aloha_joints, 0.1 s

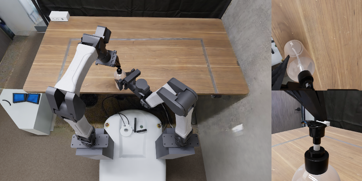R joints 44 110 38 72 0 0, 350 91 100, 72 70 -1, 70 -72 -1, 65. L joints -16 97 100 -71 3 -92, 354 90 224, 34 -16 -93, 90 -23 37, 0. Camera -135 14 868, 46 -2 -89, -1 -100 2
[-0.287, 1.692, 1.747, -1.246, 0.056, -1.600, 0.00, 0.770, 1.927, 0.671, 1.249, 0.003, 0.002, 0.88]

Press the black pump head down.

[-0.283, 1.651, 1.723, -1.228, 0.061, -1.607, 0.00, 0.766, 1.921, 0.671, 1.230, -0.007, 0.001, 0.32]
